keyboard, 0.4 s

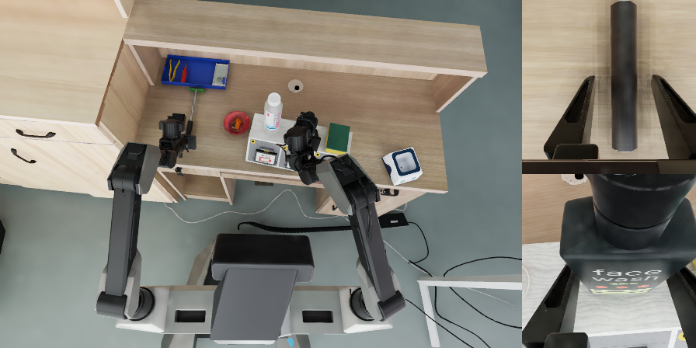R 163 889 472, 23 47 85, 96 0 -26, 62. L -261 999 498, 7 73 68, 99 0 -10, 45. Camera 1018, 1 94 33, 100 -1 0

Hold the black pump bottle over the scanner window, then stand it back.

R> x41 L> r14 s6
